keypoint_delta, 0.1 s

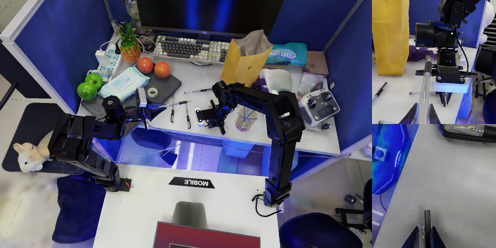R 121 879 466, -32 94 -8, -24 0 97, 10. L -80 718 460, 97 0 24, 24 -3 -97, 8. Camera 894, 1 88 47, 100 -1 0

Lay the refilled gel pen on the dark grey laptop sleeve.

R500502498497500504502501486 L501499500498500509502499493
